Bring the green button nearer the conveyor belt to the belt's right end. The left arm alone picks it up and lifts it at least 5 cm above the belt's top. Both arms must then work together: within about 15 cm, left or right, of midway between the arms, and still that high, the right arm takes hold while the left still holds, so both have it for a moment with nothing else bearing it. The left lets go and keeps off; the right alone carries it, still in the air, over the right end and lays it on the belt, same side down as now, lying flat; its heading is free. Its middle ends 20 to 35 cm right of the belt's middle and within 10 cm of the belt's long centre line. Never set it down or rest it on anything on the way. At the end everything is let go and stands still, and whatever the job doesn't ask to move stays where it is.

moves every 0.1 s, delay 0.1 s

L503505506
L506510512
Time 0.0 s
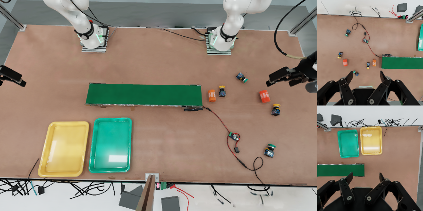C571 R363623310501600496400501504089e366564432 L619623312498600504400498499088e627564428

L512517523500498500500
L518522532499496500500
L519520537498495500500
L520520542498493500500
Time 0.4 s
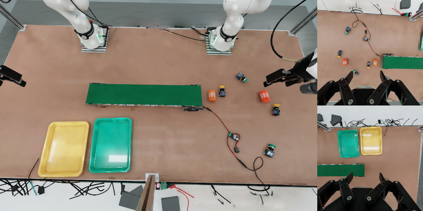C571 R363623310501600496400501504089e366564432 L622630316498600506400498496088e628562432

L520521545498491499500
L520523547498490499500
L515517537498492499500
L516518537497491499500
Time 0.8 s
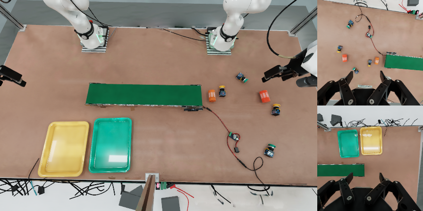C571 R363623310501600496400501504089e366564432 L627637326497600506401498489088e629560441

L517519537497490498500
L519523540497489498500
L516517534498492498500
L518518535498492498500
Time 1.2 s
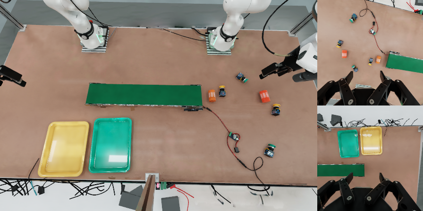C571 R363623310501600496400501504089e366564432 L631644335497600505402498481088e630559450

L519518536497491498500
L521522539497489497500
L518517533497491497500
L517518534497491497493
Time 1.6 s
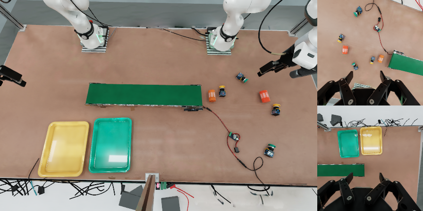C571 R363623310501600496400501504089e366564432 L636651343497600505404498472088e630558457

L518519535497491497493
L520523538497490497493
L517518531498492498500
L517519532497492498500
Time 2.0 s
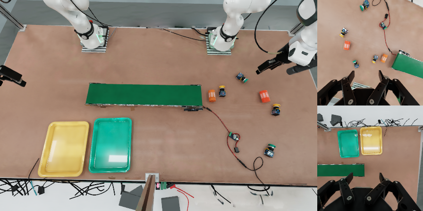C571 R363623310501600496400501504089e366564432 L640658352497600504406499465081e630559464

L517521532497491497500
L519525535497490497500
L515519529498492497500
L515521530497491497493
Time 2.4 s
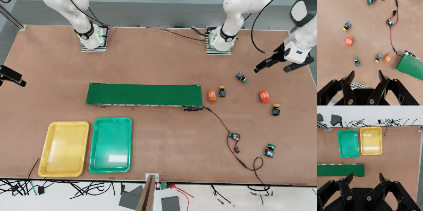C571 R363623310501600496400501504089e366564432 L644666359497600504409499458081e630559469

L516523530497491497493
L518528532497490497493
L515521527497492498500
L514522526497491498500
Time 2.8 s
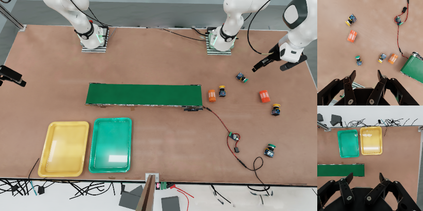C571 R363623310501600496400501504089e366564432 L648674366497600504413499450074e629560472

L514524526497491497500
L515529528497490497500
L512523523498492497500
L512525523498492497493
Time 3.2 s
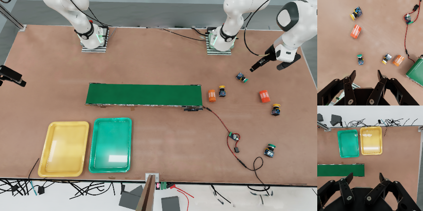C571 R363623310501600496400501504089e366564432 L651684373497600503418500443074e629560474

L512528522498491497493
L514533522497490497493
L512527518498492498500
L511531517499493498500
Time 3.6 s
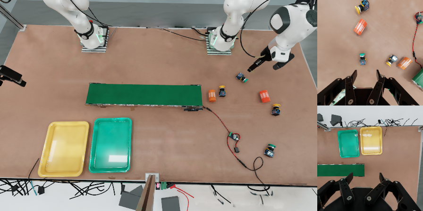C571 R363623310501600496400501504089e366564432 L653691377498600501422499438067e628560474

L511535514499494498500
L511541513500494498500
L510536511501495498500
L509535509502496498500
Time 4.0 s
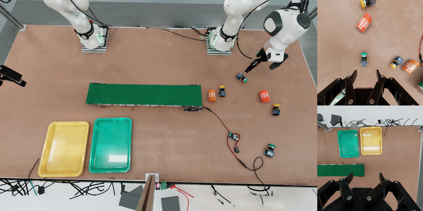C571 R363623310501600496400501504089e366564432 L655702382498600499426498433067e629559469

L509532505501498498500
L508529504
L507527504
L506523504
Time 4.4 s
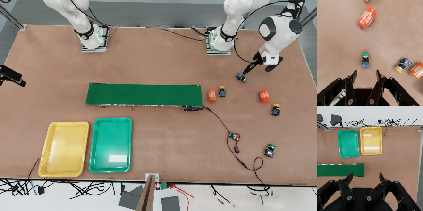C571 R363623310501600496400501504089e366564432 L656709383499600500427499432067e631559461

L504518503
L503515502
L502513501
L502513500
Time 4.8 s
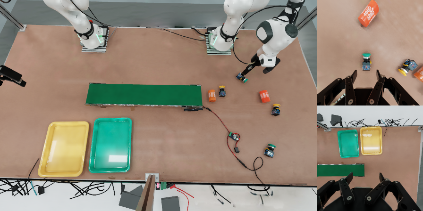C571 R363623310501600496400501504089e366564432 L657714384500600500427500431067e632558454

L501513500
L501513500
L500510500
L500507500
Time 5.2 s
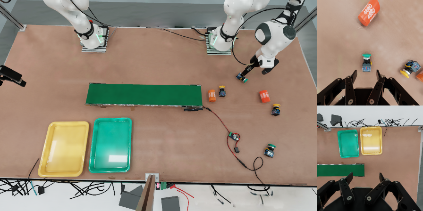C571 R363623310501600496400501504089e366564432 L657716384500600500427500431067e633559451

L500505500
L500503499
L500502499
L500502499
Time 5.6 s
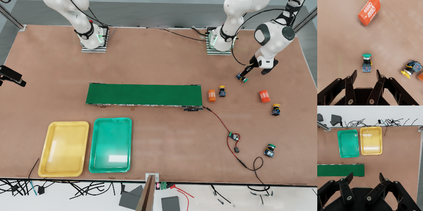C571 R363623310501600496400501504089e366564432 L657717384500600500427500431067e634559449

L500502500
hold
hold
hold
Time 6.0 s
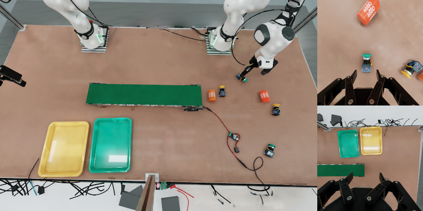C571 R363623310501600496400501504089e366564432 L657718384500600500427500432067e634559449

hold
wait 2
L500506501
L500513503500501500500
L499521504
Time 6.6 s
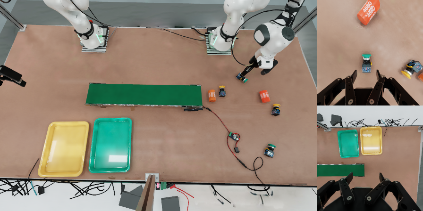C571 R363623310501600496400501504089e366564432 L657718384500600499427499432067e634559446

L499525506
L499525506502502500500
L499522506
L500516504
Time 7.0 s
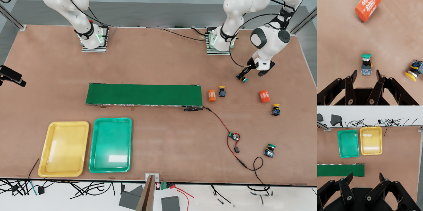C571 R363623310501600496400501504089e366564432 L657725386499600500426500433067e635560439

L501512500
L501510498
L500510497
L498511497
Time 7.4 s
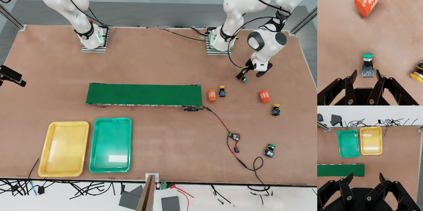C571 R363623310501600496400501504089e366564432 L657728387500600500426500433067e635562433

L498510497
L499507497
L501504497
L502502497
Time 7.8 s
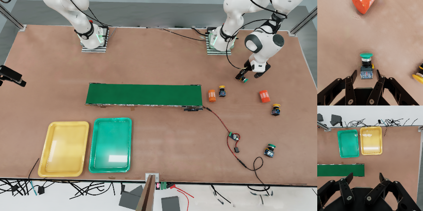C571 R363623310501600496400501504089e366564432 L656730387500600501425501434067e634563429

L502500497
L501500498
hold
hold
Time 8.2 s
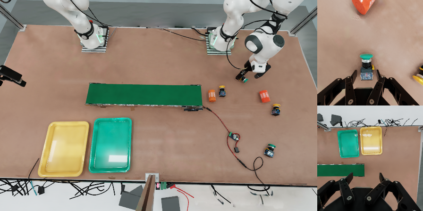C571 R363623310501600496400501504089e366564432 L657730386500600501425500433067e635563428

hold
hold
hold
L500500500500500500460
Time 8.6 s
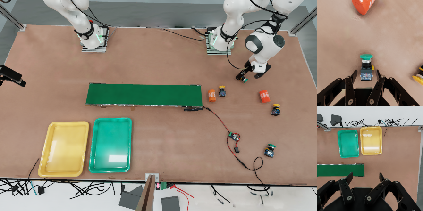C571 R363623310501600496400501504089e366564432 L657730386500600501425500433067e635563428

L500500500500500500460
L500500500500500500460
L500500500500500500460
L500500500500500500460
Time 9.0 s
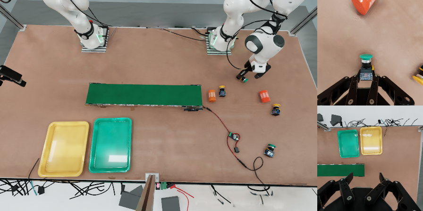C571 R363623310501600496400501504089e366564432 L657730386500600501425500433039e635563428

L500500500500500500461
L500500500500500500461
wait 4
L500492500
L500484500
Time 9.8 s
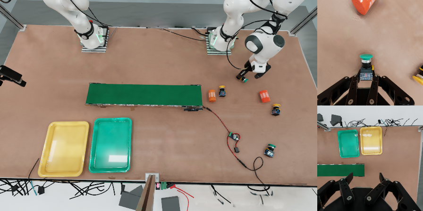C571 R363623310501600496400501504089e366564432 L657730386500600501425500434039e635563429

L499469500
L495455499
L492450499498498501490
L488442498496500501490
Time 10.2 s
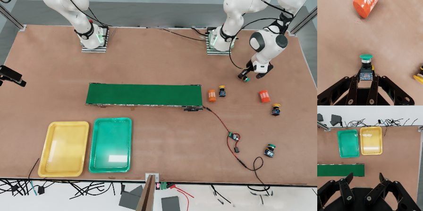C571 R363623310501600496400501504089e366564432 L659725385501600504424503435039e636561437

L487440501496503501490
L486438504497504500490
L488452506497503500490
L484454505497507499490
